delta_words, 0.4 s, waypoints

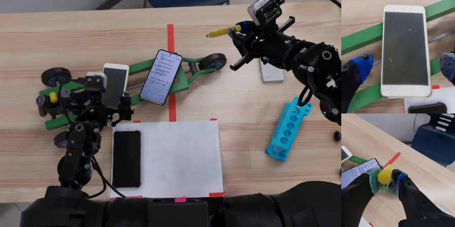R 119 593 392, -59 46 67, 75 1 66, 13. L -180 792 332, 8 64 76, 100 -1 -10, 83. Camera 890, -2 94 33, 100 2 0

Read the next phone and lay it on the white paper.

R right 0 close 13 L right 1 down 26 tipaway 0 close 4
